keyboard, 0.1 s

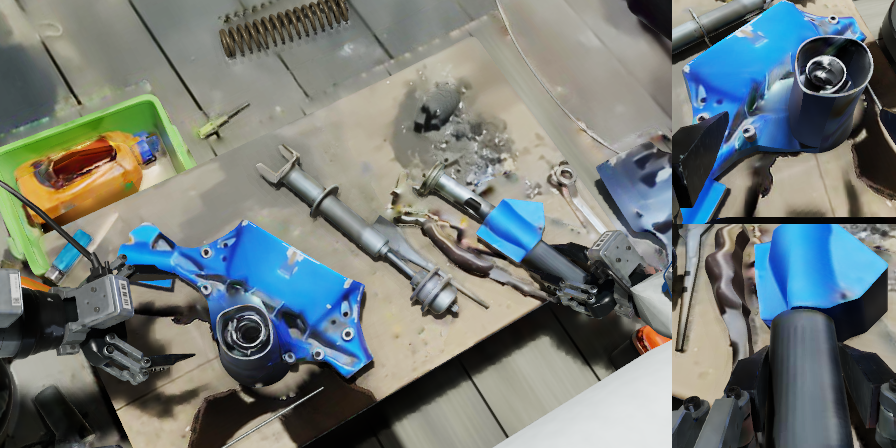R 274 941 292, -56 67 48, 65 0 76, 43. L -170 823 191, 73 66 19, 27 -1 -96, 91. Camera 967, 0 94 34, 100 0 0

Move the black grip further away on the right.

R> x43 L> d7 r3 s4 e1
